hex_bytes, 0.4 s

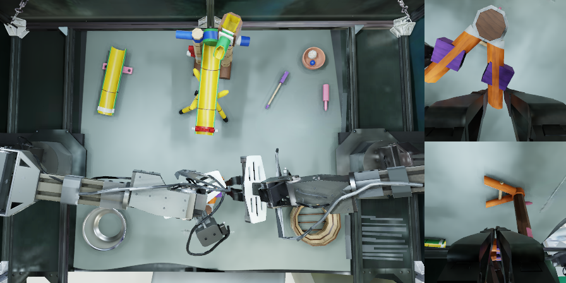R 38 727 -62, -55 83 -3, 5 -1 -100, 0. L -46 717 -55, -2 100 3, -89 0 -46, 15. Camera 854, 0 100 7, 100 0 0

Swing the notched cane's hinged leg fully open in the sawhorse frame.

82B83E7BF831811859FFF8088028038047FD802FFF
